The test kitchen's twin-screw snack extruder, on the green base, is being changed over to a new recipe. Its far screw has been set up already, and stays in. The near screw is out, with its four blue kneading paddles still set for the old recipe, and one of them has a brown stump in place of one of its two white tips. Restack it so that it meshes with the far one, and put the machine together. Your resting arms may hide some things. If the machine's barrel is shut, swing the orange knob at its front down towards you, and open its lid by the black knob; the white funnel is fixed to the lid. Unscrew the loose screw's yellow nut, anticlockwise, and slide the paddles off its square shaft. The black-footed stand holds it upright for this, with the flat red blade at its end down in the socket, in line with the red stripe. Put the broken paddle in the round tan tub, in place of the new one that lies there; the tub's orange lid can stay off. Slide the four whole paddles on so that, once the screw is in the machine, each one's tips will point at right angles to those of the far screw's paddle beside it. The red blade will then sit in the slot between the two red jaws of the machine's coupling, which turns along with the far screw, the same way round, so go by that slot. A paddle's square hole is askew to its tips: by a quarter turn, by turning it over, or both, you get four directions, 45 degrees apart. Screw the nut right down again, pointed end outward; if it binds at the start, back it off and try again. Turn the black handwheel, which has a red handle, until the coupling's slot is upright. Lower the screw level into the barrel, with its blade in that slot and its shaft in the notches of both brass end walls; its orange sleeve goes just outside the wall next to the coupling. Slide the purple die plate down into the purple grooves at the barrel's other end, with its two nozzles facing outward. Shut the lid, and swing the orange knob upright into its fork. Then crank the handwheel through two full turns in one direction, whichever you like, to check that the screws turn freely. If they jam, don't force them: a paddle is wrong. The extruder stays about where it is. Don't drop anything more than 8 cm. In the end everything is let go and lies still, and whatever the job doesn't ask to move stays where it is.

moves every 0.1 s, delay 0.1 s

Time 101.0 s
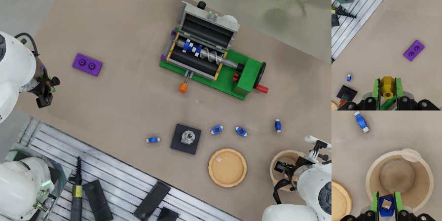C584 R596805241505598517592502461022e578702118 L429749293500600500469500595023e367708194

R507508500
R506507500499502499490
R506506500
R506506501
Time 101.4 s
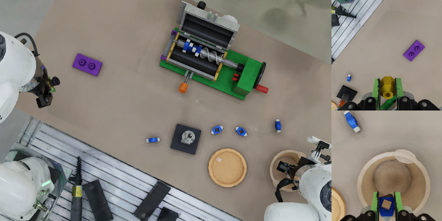C584 R599808240506599515591501460022e577701121 L429749293500600500469500595023e367708194

R506505501500501499490
R506506500499501499490
R504504500
R502501502
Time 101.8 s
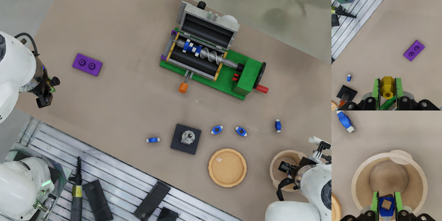C584 R600810239506599514591500459022e577701122 L429749293500600500469500595023e367708194

R502499502
R502499502
R502500501
R502500501
hold
